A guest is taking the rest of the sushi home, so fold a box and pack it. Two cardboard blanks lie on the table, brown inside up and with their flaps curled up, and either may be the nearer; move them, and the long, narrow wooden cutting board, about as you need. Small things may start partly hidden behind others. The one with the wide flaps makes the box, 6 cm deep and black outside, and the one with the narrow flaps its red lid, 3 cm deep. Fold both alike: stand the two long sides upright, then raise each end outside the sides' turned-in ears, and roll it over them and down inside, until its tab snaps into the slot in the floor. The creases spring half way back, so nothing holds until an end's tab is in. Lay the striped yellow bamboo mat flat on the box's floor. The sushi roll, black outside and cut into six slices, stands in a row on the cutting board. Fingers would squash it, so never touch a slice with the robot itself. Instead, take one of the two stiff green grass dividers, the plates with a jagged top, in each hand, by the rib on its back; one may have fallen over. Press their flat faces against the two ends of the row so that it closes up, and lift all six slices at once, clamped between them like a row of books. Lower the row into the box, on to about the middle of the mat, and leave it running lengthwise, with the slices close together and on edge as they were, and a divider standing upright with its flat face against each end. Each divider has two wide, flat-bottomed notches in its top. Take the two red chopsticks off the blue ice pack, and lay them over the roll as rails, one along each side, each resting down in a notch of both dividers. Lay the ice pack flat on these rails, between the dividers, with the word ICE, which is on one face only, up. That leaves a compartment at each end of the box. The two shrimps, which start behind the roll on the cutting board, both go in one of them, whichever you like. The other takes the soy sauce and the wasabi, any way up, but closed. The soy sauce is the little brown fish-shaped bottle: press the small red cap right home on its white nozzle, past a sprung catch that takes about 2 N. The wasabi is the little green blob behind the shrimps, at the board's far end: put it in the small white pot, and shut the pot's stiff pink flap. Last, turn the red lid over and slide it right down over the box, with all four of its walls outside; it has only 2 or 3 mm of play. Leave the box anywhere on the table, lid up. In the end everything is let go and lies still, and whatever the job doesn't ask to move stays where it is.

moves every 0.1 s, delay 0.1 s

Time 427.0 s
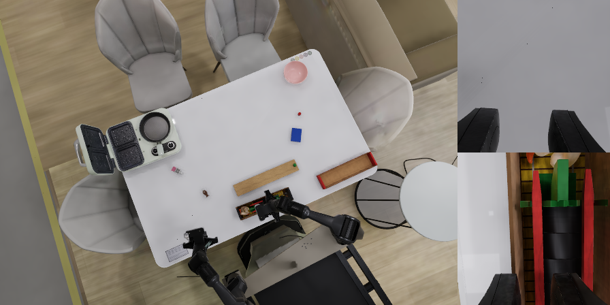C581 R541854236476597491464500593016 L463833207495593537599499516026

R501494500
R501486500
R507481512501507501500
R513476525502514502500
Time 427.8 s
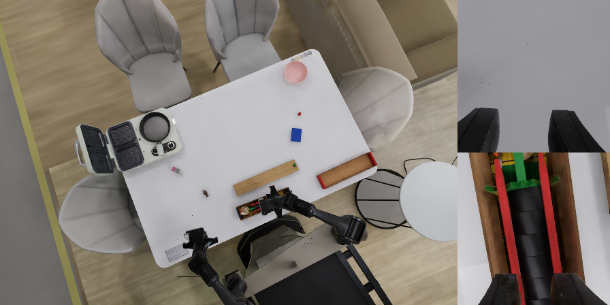C581 R544848243472596496478498597016 L463833207495593537599499516026

R519497542504526504500
R518497543505526505500
R518497543505525505500
R518496543505525505500
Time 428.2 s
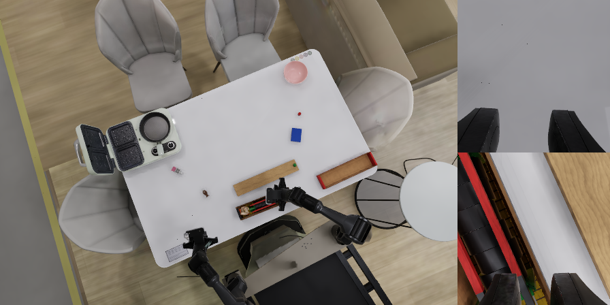C581 R551848255469595506504495600016 L463833207495593537599499516026

R518496543505525505500
R519496544505525505500
R519496545506525505500
R519496545506525505500
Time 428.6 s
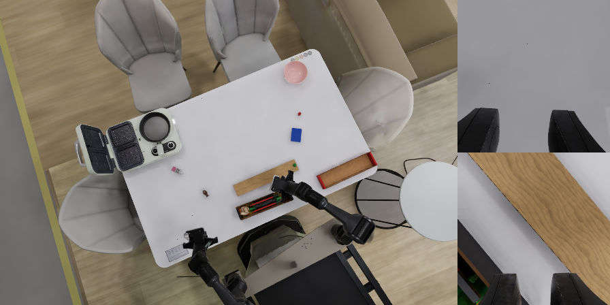C581 R556848265468594516527493596016 L463833207495593537599499516026

R519495545506525505500
R519494545507525505500
R519494545507525505500
R519495545507525505500
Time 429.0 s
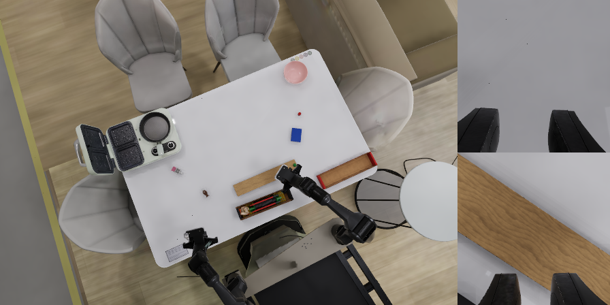C581 R563848278471591529555491583016 L463833207495593537599499516026

R519496546506525505500
R518496547507524505500
R517494548507524505500
R517492548508524505500
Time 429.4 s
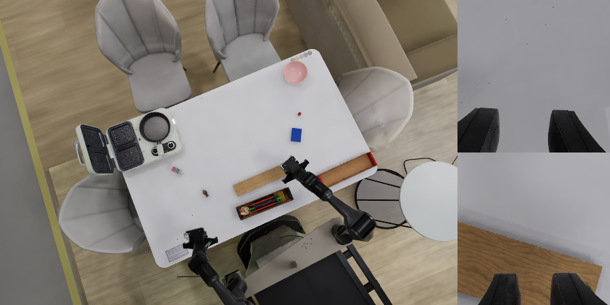C581 R569849289477590538576492565016 L463833207495593537599499516026

R518491549508524505500
R518491549509524505500
R519490549509524505500
R519490548509524505500
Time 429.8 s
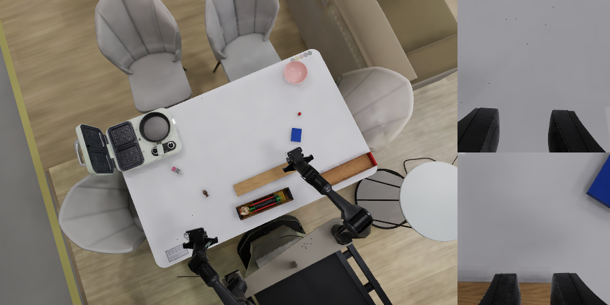C581 R575849300486588546591493541016 L463833207495593537599499516026

R520490548509523505500
R520494545508522504524
R520497541508520503524
R518498535507517502514
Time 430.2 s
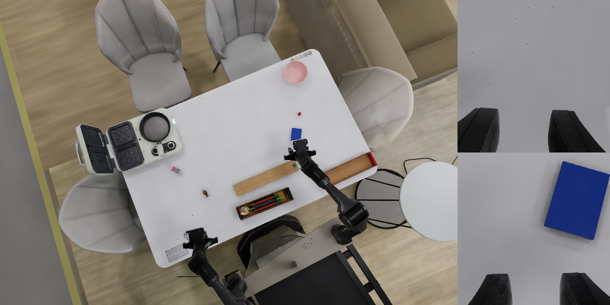C581 R579851312494585552599497517032 L463833207495593537599499516026

R516497530507513501537
R514495526507510500536
R513493524506508499522
R511491522506507499505
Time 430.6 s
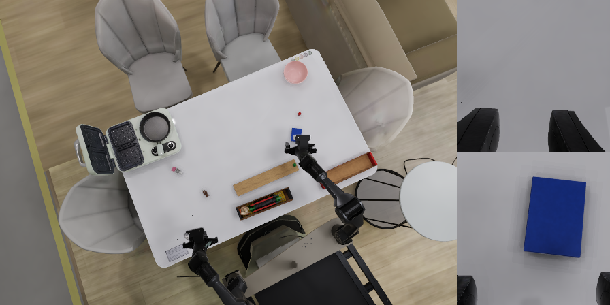C581 R582855318500585553600500501072 L463833207495593537599499516026

R511490520506506499500
R512490518507505499500
R512490518507505499500
R511489519507505499500
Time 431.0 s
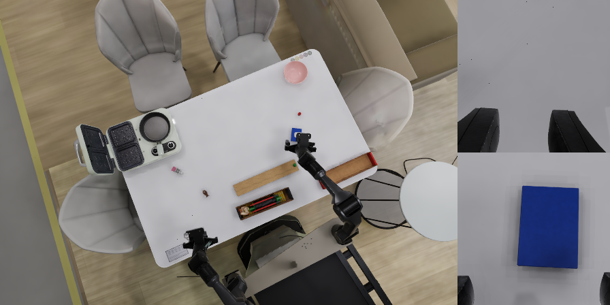C581 R583857321502584554600500496075 L463833207495593537599499516026

R509488518506504499500
R508485515506502499500
R508484513506501498500
R508483512506500498500
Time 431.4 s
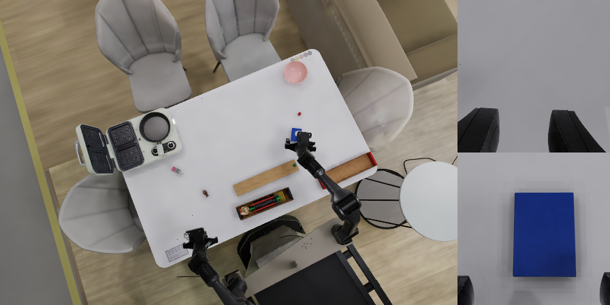C581 R584858323504584554600501491075 L463833207495593537599499516026

R508484511506500498500
R508483511506500498500
R507483511506500498500
R507484512506500498500
R508484511506500498500
R508483511506500498500
R508484511506500498500
R508484511506500498500
R507484511506500498500
R507484511506500498500
R500500500500500500500
hold
R501497502
R504493505503499498500
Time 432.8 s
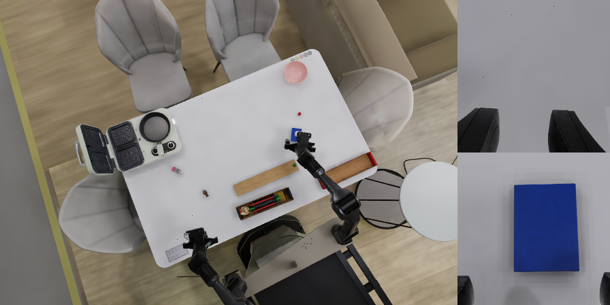C581 R584860321503586552599503489075 L463833207495593537599499516026

R505490506504499498500
R505489506504499498500
R507485509504499498500
R508481512504499498500
R507481512504499498500
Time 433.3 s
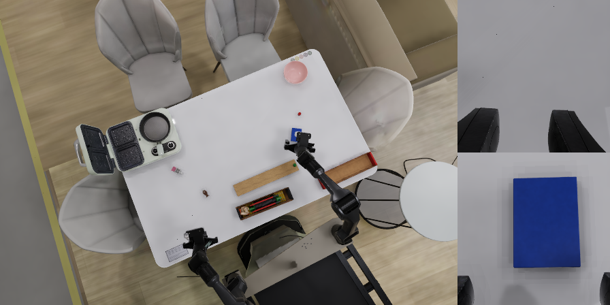C581 R584861321503586551599503489075 L463833207495593537599499516026

R508481512505499497500
R508482512505499497500
R509483512505499498500
R509483512505500498500
